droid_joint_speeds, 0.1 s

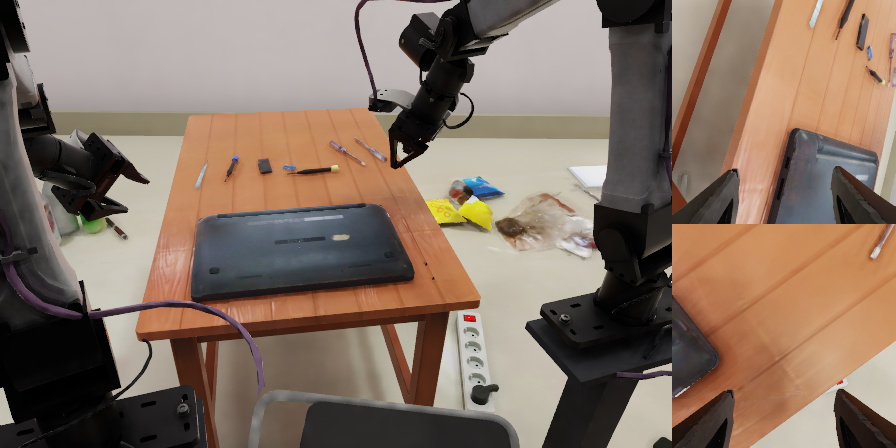R joints 15 105 72 -36 -9 -30, 393 -179 87, 31 24 -92, 71 -70 5, 55. L joints 11 100 55 -19 41 -21, 381 270 86, 44 -58 -68, 18 -69 70, 49. Camera -354 182 465, 80 -26 -54, -30 -95 1

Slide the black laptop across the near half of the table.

[0.26, -0.37, -0.26, -0.43, -0.04, -0.57, 0.38, 0.76, 0.09, -0.68, 0.15, 0.96, 0.31, 0.44]
